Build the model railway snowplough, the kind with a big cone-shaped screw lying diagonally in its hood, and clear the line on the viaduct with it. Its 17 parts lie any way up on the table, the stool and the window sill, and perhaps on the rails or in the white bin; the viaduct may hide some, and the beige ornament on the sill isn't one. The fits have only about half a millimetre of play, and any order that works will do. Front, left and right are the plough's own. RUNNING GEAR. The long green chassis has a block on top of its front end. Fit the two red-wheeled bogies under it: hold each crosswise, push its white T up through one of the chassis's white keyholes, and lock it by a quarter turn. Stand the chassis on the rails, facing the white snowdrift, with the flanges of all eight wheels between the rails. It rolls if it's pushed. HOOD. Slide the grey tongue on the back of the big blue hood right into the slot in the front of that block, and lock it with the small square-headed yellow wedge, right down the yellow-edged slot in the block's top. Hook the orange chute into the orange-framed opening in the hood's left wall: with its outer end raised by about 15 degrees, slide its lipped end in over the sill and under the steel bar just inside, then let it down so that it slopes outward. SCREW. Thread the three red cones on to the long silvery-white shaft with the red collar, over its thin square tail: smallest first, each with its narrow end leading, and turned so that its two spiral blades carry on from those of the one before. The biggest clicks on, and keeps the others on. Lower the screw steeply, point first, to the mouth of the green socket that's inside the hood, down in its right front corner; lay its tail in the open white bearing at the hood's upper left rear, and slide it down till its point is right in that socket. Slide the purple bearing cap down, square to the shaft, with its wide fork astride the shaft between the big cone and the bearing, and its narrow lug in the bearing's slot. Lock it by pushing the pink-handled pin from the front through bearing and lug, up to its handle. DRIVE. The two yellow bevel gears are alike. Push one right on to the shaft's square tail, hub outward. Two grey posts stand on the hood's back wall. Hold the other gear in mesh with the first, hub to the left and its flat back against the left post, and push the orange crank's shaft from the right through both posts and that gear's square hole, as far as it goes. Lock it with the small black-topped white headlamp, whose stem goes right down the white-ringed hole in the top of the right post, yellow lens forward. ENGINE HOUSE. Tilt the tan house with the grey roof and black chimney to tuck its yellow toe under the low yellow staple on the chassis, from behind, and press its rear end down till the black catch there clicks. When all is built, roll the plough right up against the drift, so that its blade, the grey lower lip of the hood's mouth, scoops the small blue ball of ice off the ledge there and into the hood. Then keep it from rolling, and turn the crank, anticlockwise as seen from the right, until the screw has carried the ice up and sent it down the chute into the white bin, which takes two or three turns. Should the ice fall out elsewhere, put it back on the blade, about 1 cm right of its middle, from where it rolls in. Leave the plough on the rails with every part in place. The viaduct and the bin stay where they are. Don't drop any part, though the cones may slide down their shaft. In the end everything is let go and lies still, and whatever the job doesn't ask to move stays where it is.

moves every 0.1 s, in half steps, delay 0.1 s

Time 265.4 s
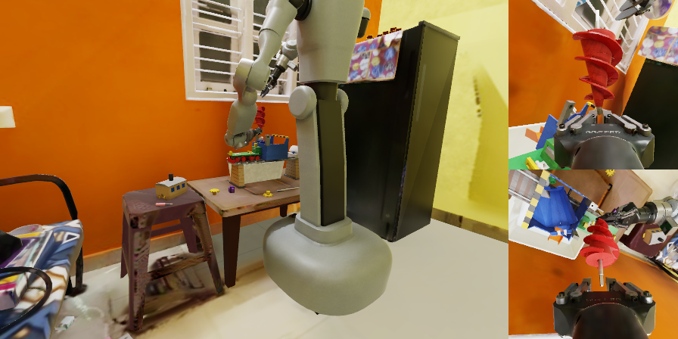C514 R509481619443582500459472413025e625383655 L511531602541500591583459463010e500471470

R501492516505506506500 L518488516495496489492
R497496518505506506500 L518490516494496491492
R495496524507508507500 L515494520491492489492
R497498522507508507500 L522490521491494489492
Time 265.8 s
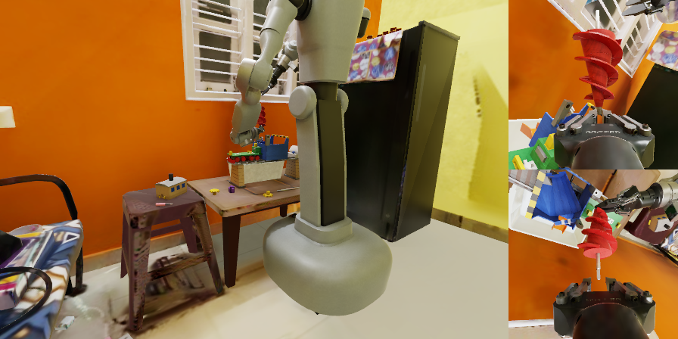C514 R508479624438578507456474414025e628384655 L514530605536502593582451470010e502471469

R497498518505506506500 L522490521493496490492
R498498513505506506500 L514490518494496491492
R495506511502504504500 L510492510
R493514503 L506496502
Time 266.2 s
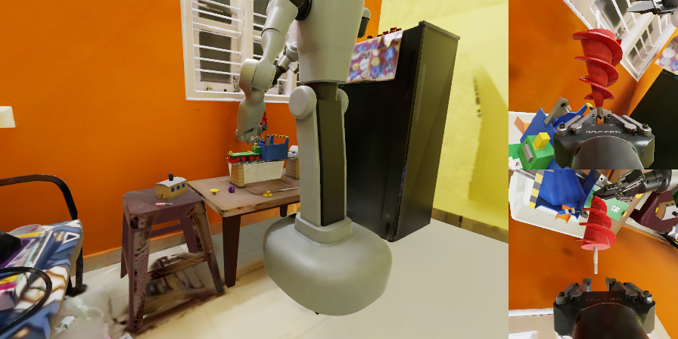C514 R506478627435575513454475415025e628385655 L518529609533505594579444475010e504471468

R489514505
R489514502
R490512503
R492512501
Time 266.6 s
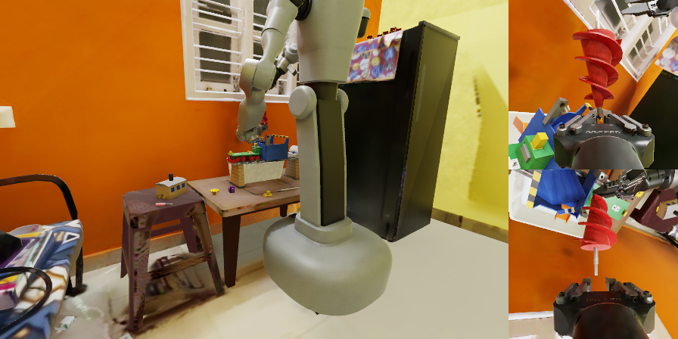C514 R505480628435575513454475415025e627386656 L518529609533505594579443475010e504471467

R492510501
R492510501
R492508501502502501500
R492508501
